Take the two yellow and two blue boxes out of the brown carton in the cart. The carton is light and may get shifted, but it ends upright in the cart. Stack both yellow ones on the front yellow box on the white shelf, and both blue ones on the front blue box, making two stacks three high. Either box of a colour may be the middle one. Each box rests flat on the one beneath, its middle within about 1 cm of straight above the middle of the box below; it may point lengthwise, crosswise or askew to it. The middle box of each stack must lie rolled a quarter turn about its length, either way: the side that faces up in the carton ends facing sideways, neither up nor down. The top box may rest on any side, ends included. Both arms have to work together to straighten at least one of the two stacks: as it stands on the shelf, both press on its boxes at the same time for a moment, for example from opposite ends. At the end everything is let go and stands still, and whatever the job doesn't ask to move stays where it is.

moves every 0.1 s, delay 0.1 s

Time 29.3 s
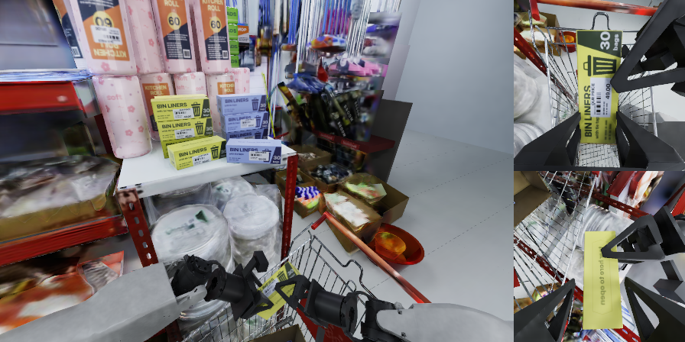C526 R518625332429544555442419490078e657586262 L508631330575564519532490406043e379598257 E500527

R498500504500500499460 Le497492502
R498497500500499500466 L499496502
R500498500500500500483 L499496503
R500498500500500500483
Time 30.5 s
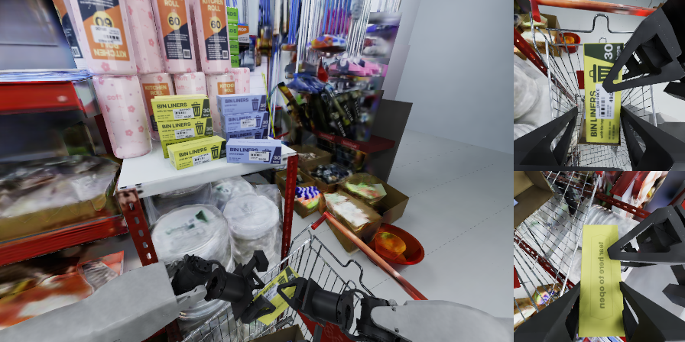C526 R517627333429545554441420491048e656586263 L508630331575563519532490406067e378596258 E500527

R500497501 L500501498
R500497501
R506494503 L491504496
R511489505 L482507493
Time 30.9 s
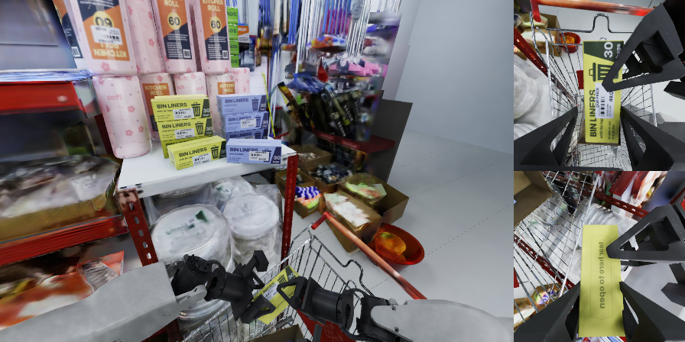C526 R517626333429545555442419491048e656586263 L508630331575563519532490406067e377596257 E500527

R517483509 L471513489
R521479512499501500490 L466518487
R519478511498501500490 L467517486
R509472512494503501490 L475524487499500503500
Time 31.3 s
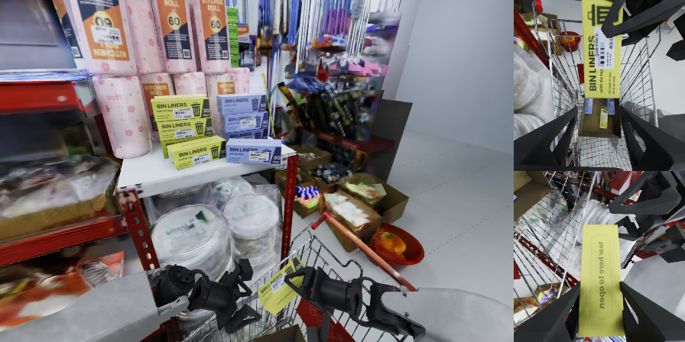C526 R523620336429545554442419492048e659582261 L498634327575563519532490406067e372592250 E500527

R500468512490504501490 L484530486500501505500
R494465512491503502490 L490532486499502505500
R488465511491503502490 L501533487499502506500
R489469510489504501490 L507533492500502507500
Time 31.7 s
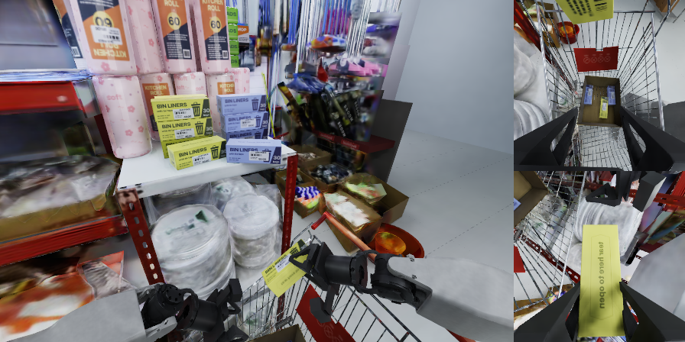C526 R524608341432552551444418509048e658578265 L491647322570569518531493405067e370591246 E500527

R488468511489503501490e486498522 L513534492499502507500
R491476508494502501490e491500514 L511521493499502504500
R491481507493502502490 L510522494499502504500
R491483504488503501490 L510528495500502506500
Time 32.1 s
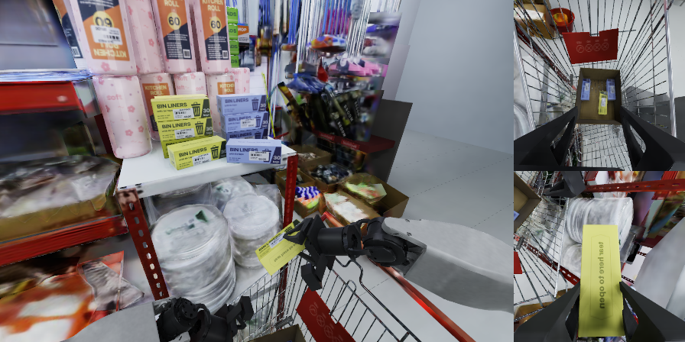C526 R520598344433557546446419521048e654576272 L495658319566574515529494404067e374597248 E500527

R490472510488504501490 L510536494500501508500e516521506
R490471510496502502490 L512522492499502504500e512516504
R490474507495502501490 L512522491498502504500
R491477505490504500490 L510528493499502506500
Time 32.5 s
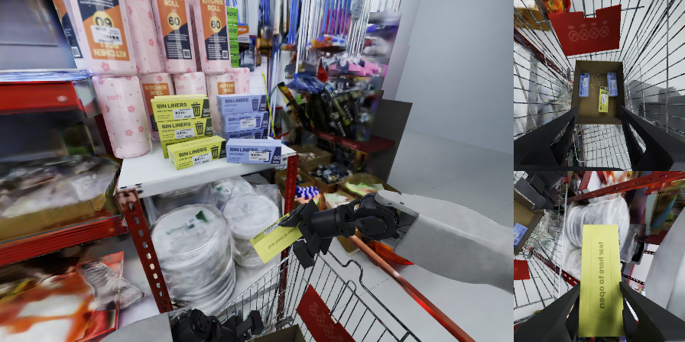C526 R517590347433561542448421533048e650574278 L498669317560579514527496404067e378602250 E500527

R490471507487504501490 L510534495500502508500
R489472507495502502490 L511521494500501504500
R490475504494502501490 L511520495500501504500
R491475503490503500490 L510526496500502505500
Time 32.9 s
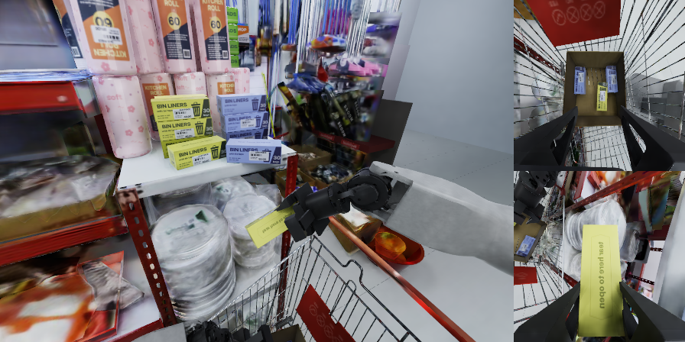C526 R514580349435567536451426547048e644571285 L502679315554583513525498403067e383608253 E500527

R489471505487504500490e479493522 L509536494499502507500
R489472505495502501490e484496516 L511521493499501504500
R488475501494502501490 L510520496500501503500
R489479498489503500490 L508527497500501504500e513508509
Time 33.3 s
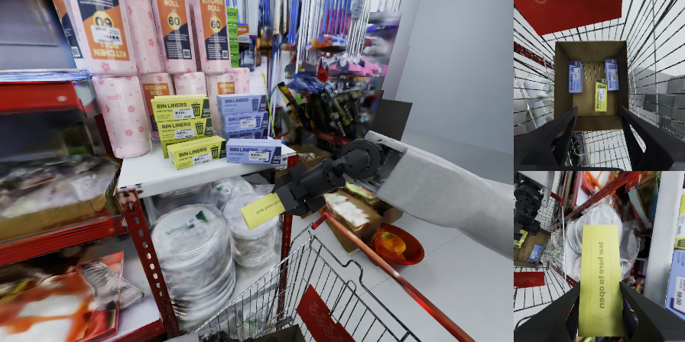C526 R511571350436571530453433558048e638568292 L505690313548587511524499403067e388613256 E500527

R489471502487504500490 L506537496500501505500e516509510
R485460503489504501490 L508536495499502503500
R484460499489504501490 L509533499500501502500
R485465499489503500490 L506531502501501502500
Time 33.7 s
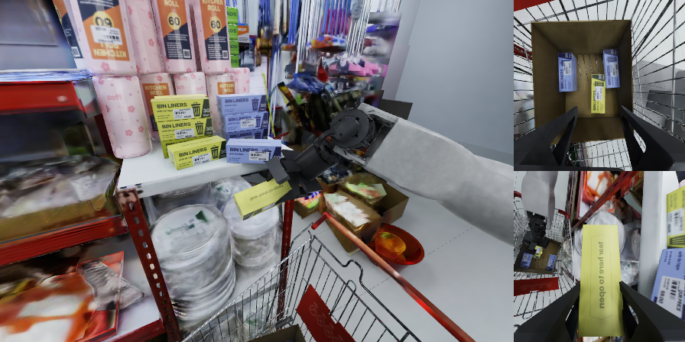C526 R508562350438575521457445571048e633564297 L505704311543590510523500403067e392616257 E500527

R486466498488503500490 L504534498
R485463498487504500490 L503538494
R486463497489504500490 L502536496
R485463497489503500490 L502536497
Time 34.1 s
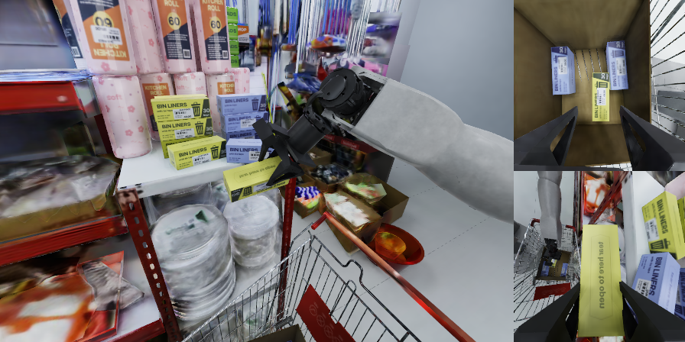C526 R503550350439578511462459583048e624556304 L506717312541590510522501403067e398621258 E500527

R486463495488503500490 L503536499
R486465496488504500490 L503535498
R485464496488504500490 L503520496
R484463496487504500490 L503506497
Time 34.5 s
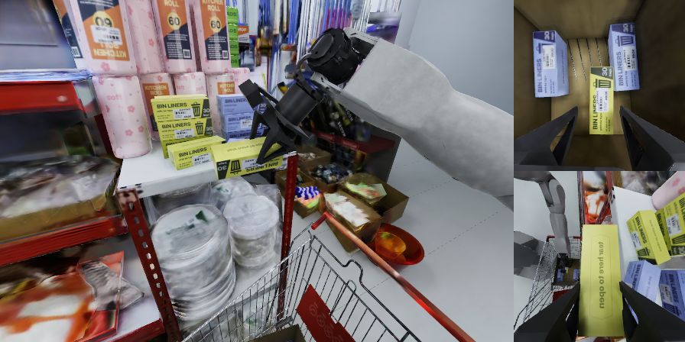C526 R498537348439580501467474591048e616548308 L506731312541591510522501403067e403625258 E500527

R485466497488503500490e484463504 L503499499
R478474504489506500490e481462504 L502498501
R474478511490509499490 L501498501
R477481513492508499490
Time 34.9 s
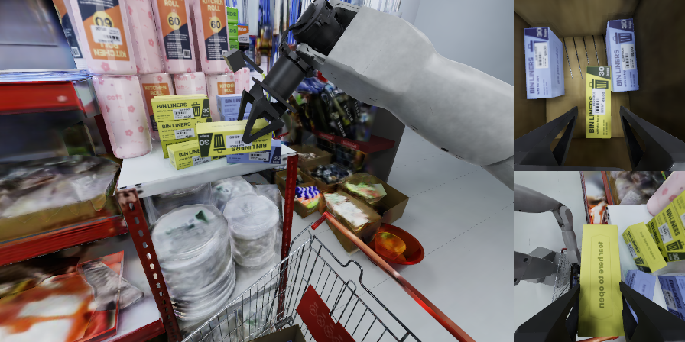C526 R491525350439579492477492597048e608536311 L507732311541591510522500402067e404626258 E500527

R478495509494505499490
R482503508496504500490e489484501
R485505510497504500490e494484499
R490501509499503499490
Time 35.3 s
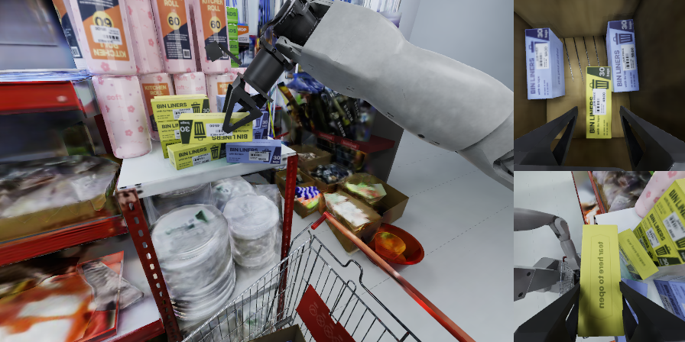C526 R482528354440579490483500599048e601532313 L507732311541591510522501402067e404626258 E500527

R492493506500502500490
R493497503499502500490
R493501504e498487498
R493501502499501500490e498485498
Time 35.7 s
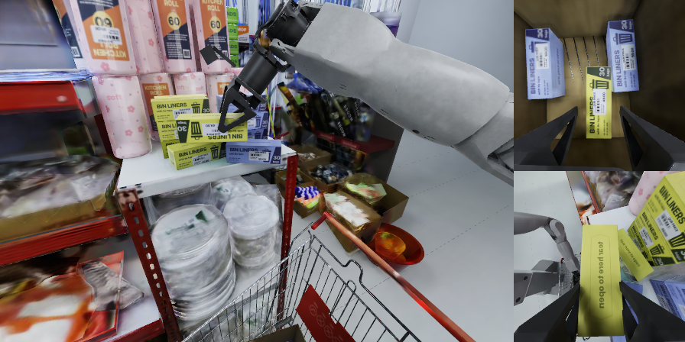C526 R480527357439579492487500599048e600529313 L507732311541591510522501402067e404626258 E500527

R494497504500502500490
R494495503
R496497501
R497499500e500487497
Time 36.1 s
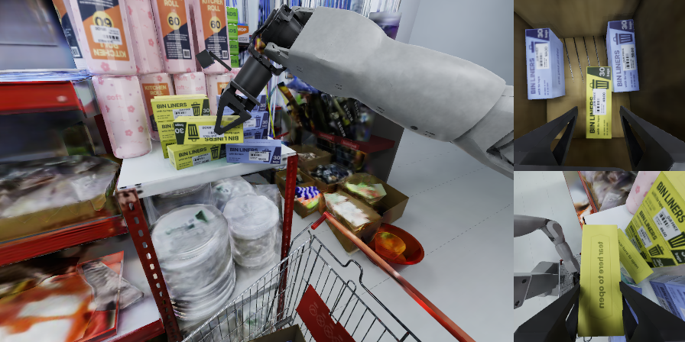C526 R479527359439579494489499599048e599526312 L507732311541591510522501402067e404626258 E500527

Re502487497
R501494499
R501493499
R500496499
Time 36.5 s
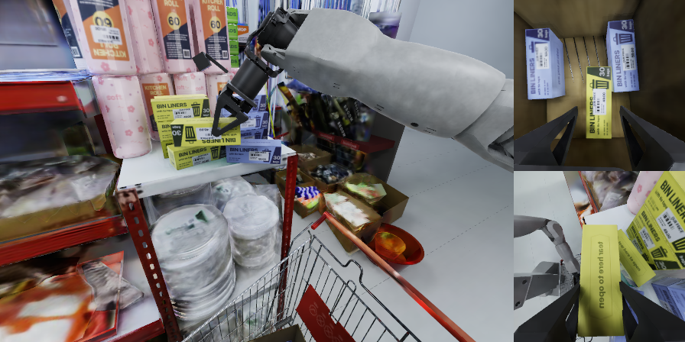C526 R477527358439579493489500599048e598524312 L507732311541591510522501402067e404626258 E500527

hold
hold
hold
R500498500
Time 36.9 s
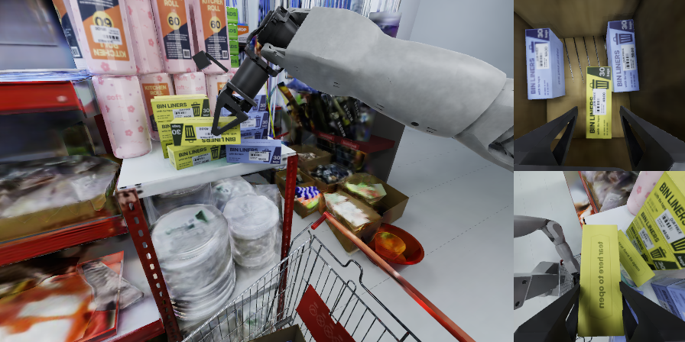C526 R478528358439579493489500599048e597524312 L507732311541591510522501402067e405627258 E500527

R500498500
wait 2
R495499506 L502503500499499501500
R491500513499498500490 L504507501
R485501524499497500490 L505510500
R477503526500495499490e464484504 L505512498
R480502519501497499490e471483501 L502510497
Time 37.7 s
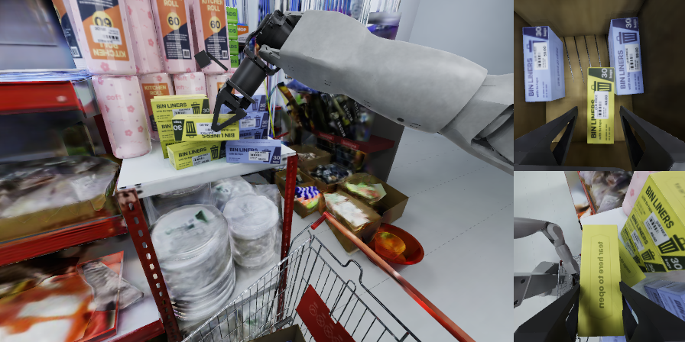C526 R475528365438578490486501599048e593522313 L508734312541591510523501403067e406628259 E500527

R481498517501497500490 L501511498
R479496519500495501490 L501514497
R487504521 L501518497
R493511511 L501519495
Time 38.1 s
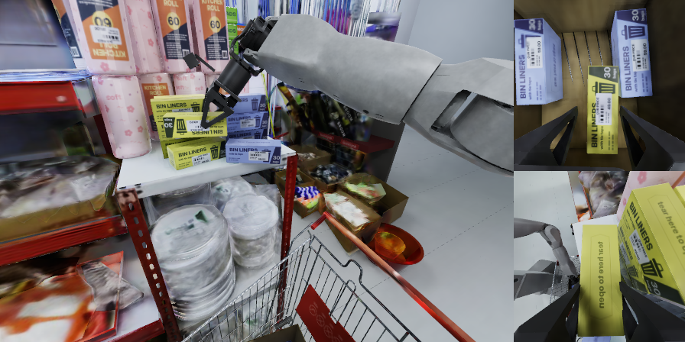C526 R468529375439579489481499598048e581519314 L508740313541591510523501403067e409629259 E500527

R496511498 L501511496499500500462
R498508499 L502504497500500500462
R500505500499499500516 L501500498500500500474
R501501501499500500516 L501500498500500500486
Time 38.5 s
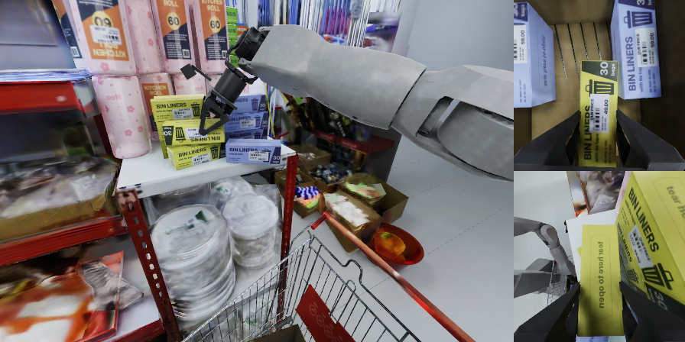C526 R466533374440579487479501598049e578520314 L508743312540591510523500403044e411631258 E500527

R501500501499500500514e501495499 L501500498500500500487
L501500498500500500487
L501499498
hold
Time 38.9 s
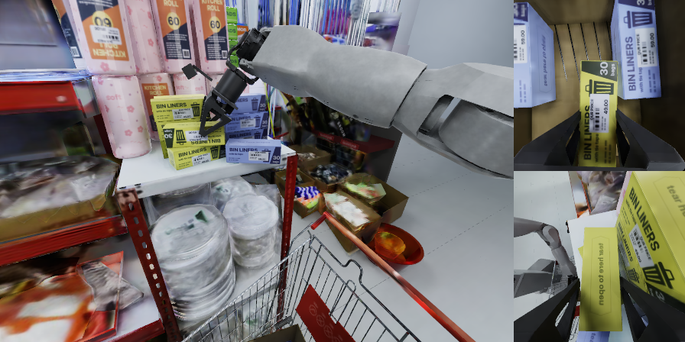C526 R466532374440579486479502598062e578519314 L508743312540591510523500403044e411631258 E500527

hold
L500490499
L500480499
R500493500 L501467500
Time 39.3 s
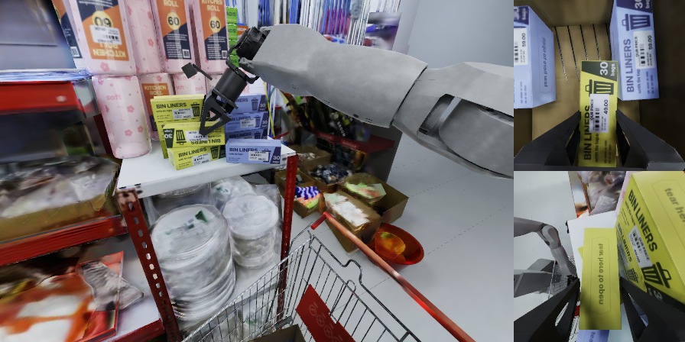C526 R466532374440579486479501598062e578519314 L509741311540591511523501403044e409630258 E500527

R500487500 L499461501
R500484500 L498461504e483489498
R500471499 L499452506e481486498
R499460498 L498444504
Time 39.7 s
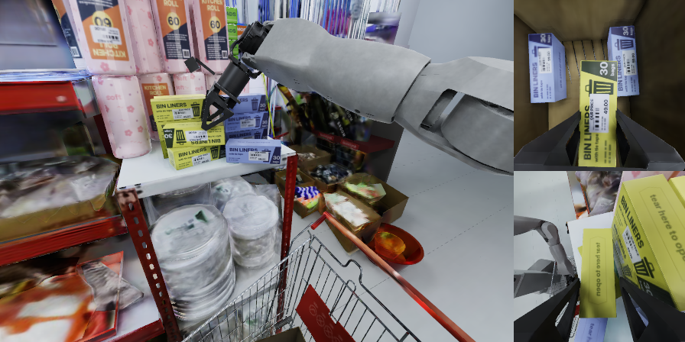C526 R468529375440578486480502598062e578517314 L509729311541591510523501403044e404627257 E500527

R510466497 L497447501
R522477494 L494454504
R531488492 L494456508501501500490
R527495502 L495470507
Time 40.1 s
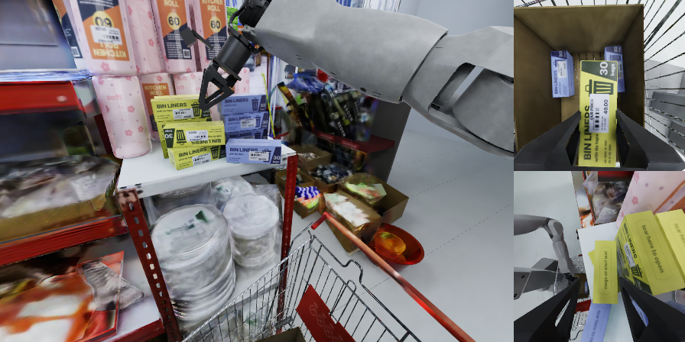C526 R470517371440579485477501597062e579512311 L509711310541591509522500403044e398622257 E500527

R529497501501502501500 L495471507
R532499496e535496492 L493466507500501500490
R536500491502499500500e540496490 L495456506
R527497496 L494468510
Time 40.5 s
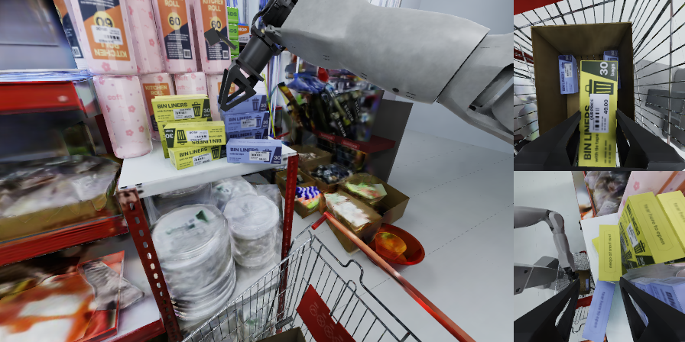C526 R483519370440579486478501598062e592512309 L508698310542590507520498402044e393616259 E500527

R525495499506501502468 L491470511502501500490
R524497498509500503468 L491467507e487476511
R527500493510498504480 L492458506500503500490e485472512
R520500496506499503500 L492467513
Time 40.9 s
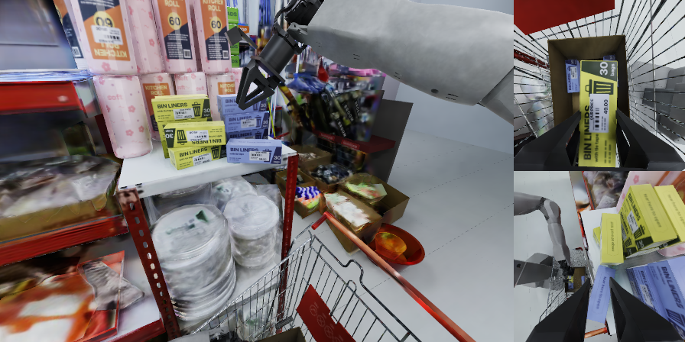C526 R491517369437578494479490597029e602512307 L506689310542590506518498402044e389611260 E500527

R519502500506501503500 L491468516503501500490
R515501501510501503500 L491466508
R514503496511498503500 L491460505500503500490
R510501497507499502500 L492470509e490475508
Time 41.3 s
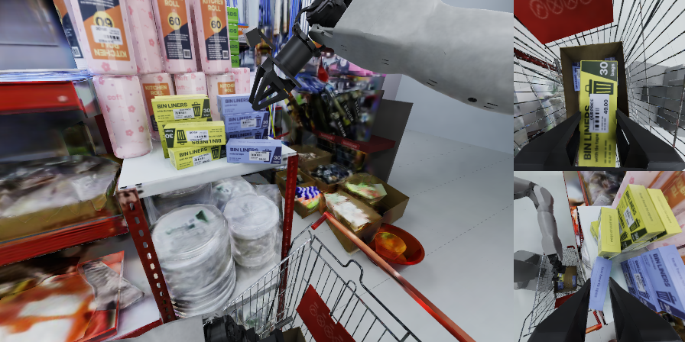C526 R498517369433574505479475595029e614515303 L503676313543590505515498401044e385603263 E500527

R511501499507500503500 L492468513e490474509
R513501499509499503500 L491463510502501500490
R517502498510499504500 L490457508501503499490
R513501500507500503500 L491469510
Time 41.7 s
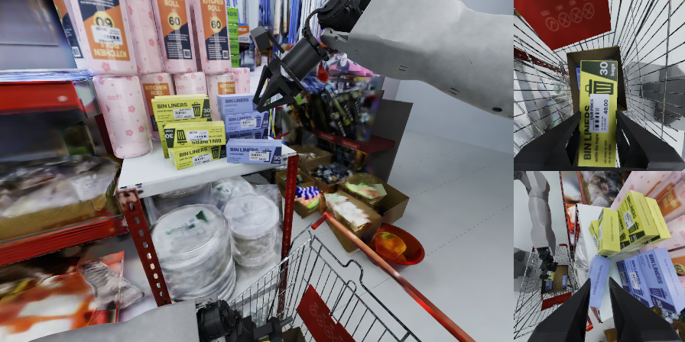C526 R502517368430570513480463591029e620518301 L501664315544590505512500401044e382596265 E500527

R513502499507500502500 L491470510502501500490
R513501499509499503500 L491465506
R513501496511498504500 L491459505500503499490e489469505
R510502498507499503500 L493468510e492473506
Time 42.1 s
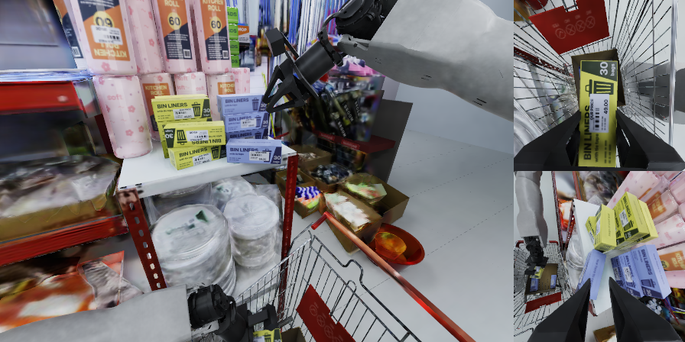C526 R506517368427565521480451585029e628521297 L498654316544590504510499400044e379589265 E500527

R514503500506501502500 L491466512
R514501500509500503500 L491461509502502500490
R514501496511498504500 L490457507501503500490
R512501499507500503500 L493469509
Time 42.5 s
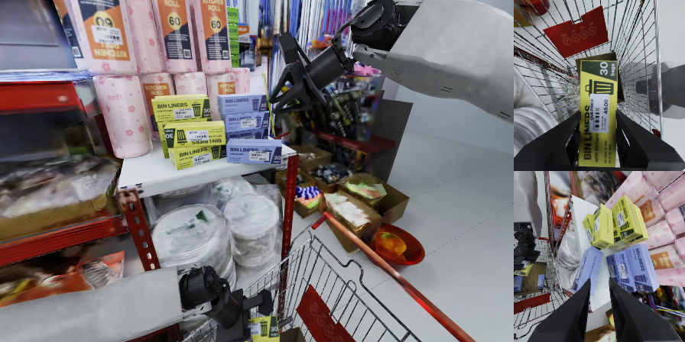C526 R510517367424558528482439578029e634525294 L495642318545589502506500400044e376581266 E500527

R513503500506501502500 L492469510502501500490
R512501499509500503500e515515491 L491466506e493474501
R514501496511498504500e518518489 L490459506501502499490e492470500
R510505498506499503500 L492465510
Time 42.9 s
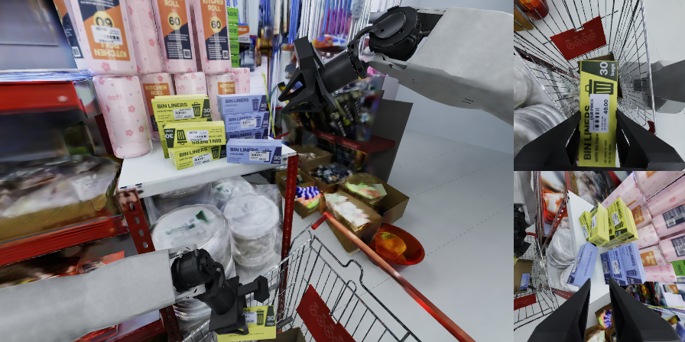C526 R514516366421550535485429568029e639529290 L493633320545589501504499400044e374575266 E500527

R509507501 L492464511503501499490
R502501502 L492465506501502500490
R499500500 L491460504500503500490
R498500499 L494468508
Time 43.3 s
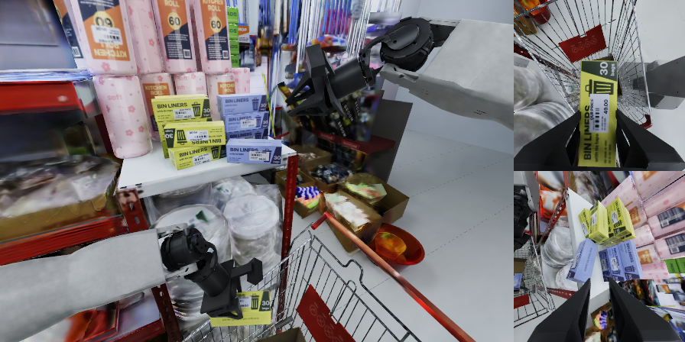C526 R518518367421549536486428568029e642532288 L490620322546589500501500400044e372568266 E500527

L493468509502501499490
L492466505e495476498
L490459506501502500490e495473497
L492464510503501500490
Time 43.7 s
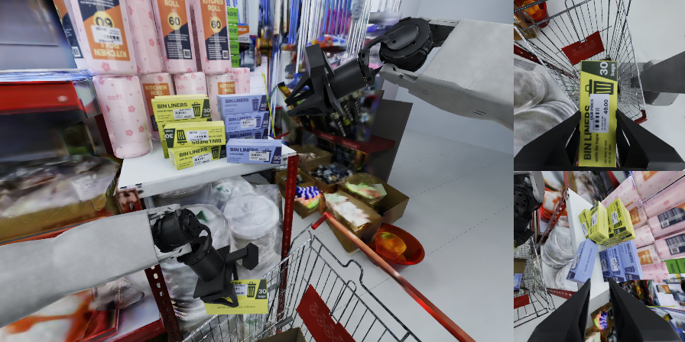C526 R517518367421549536486428568029e642532289 L488612322546589499499499400044e371563266 E500527

L493463511503501499490
L492465507501501499490
L490460506501502499490
L493467508
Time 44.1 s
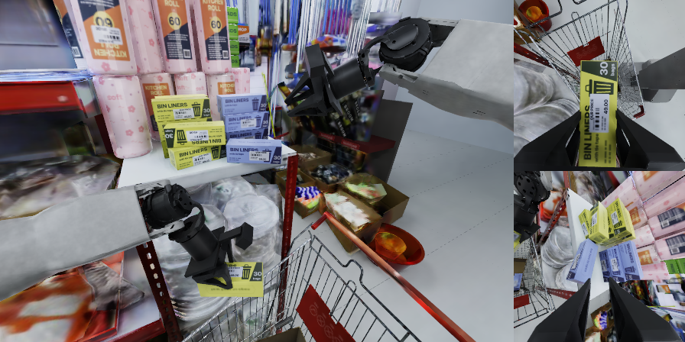C526 R517518367421549536486428568029e642532289 L485598325547588499496501400044e370557266 E500527

L493468507
L492465504e498480498
L490459506501501500490e498477497
L493464508
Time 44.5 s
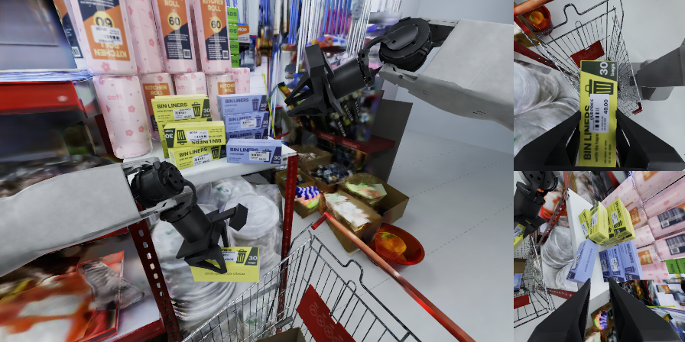C526 R517518367421549536486428568029e642532289 L483588326547588498494501400044e370552265 E500527

L493465507
L493465504500500499490
L491460505
L494467507
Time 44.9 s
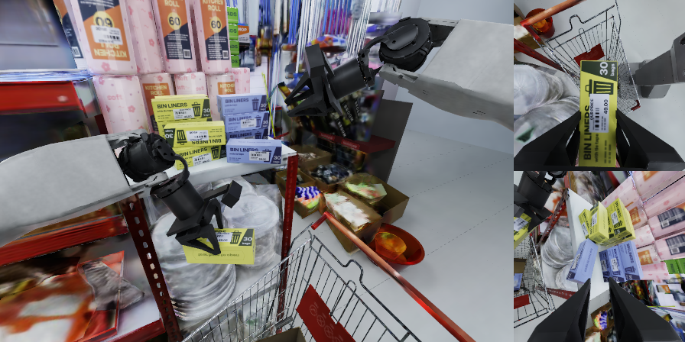C526 R517518367421549536486428568029e642532289 L480575328547588498493502400044e369547265 E500527

L494468505502500499490
L493465503
L492459505501499499490
L495466506503498499490e500481497
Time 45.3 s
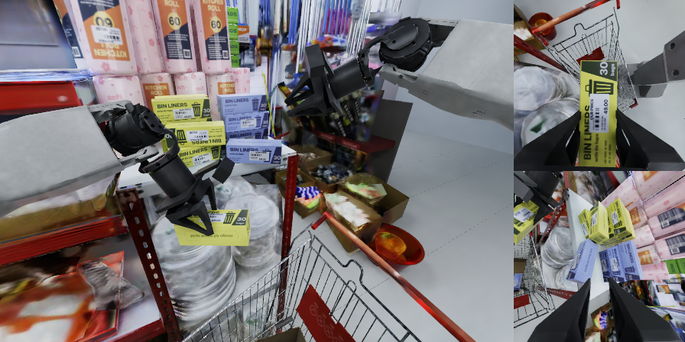C526 R517518367421549536486428568029e642532289 L478566329548588498493502400044e369543265 E500527

L496468503e500481497
L494463502501498499490
L494453504502498498490
L496465503
